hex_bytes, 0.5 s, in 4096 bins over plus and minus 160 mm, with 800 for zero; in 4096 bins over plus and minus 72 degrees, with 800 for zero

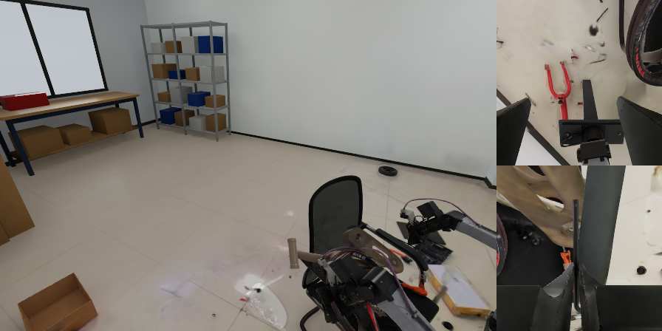R 817 879 941, -38 81 45, 77 1 63, 5. L 297 792 520, -22 88 42, 90 1 44, 87. Camera 1127, 0 43 90, 100 0 0

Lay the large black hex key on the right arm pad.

87C8AE9C37B180385FFFF800800800800800800000
